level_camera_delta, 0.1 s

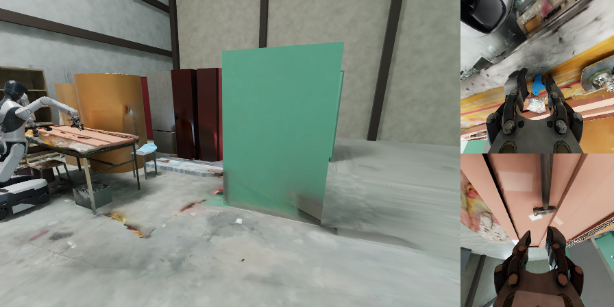R -2068 521 3010, 32 95 -3, 38 -10 92, 31. L -2850 635 3158, -1 99 14, -50 -12 86, 33. Camera 657, 0 28 96, 100 0 0

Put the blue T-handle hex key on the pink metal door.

R500500500500500500501 L501503501501500500467
